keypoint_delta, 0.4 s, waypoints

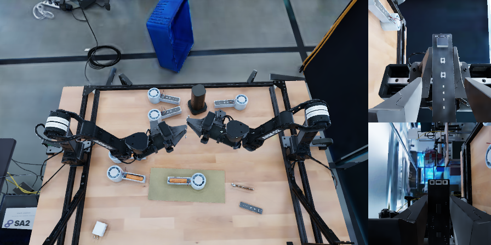R 17 846 397, -91 0 42, 1 100 1, 20. L -5 847 365, 88 0 48, 1 -100 0, 40. Camera 1035, 0 91 42, 100 0 0

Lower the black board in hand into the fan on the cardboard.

R500500500500516501500485500 L499501501500534499501464498
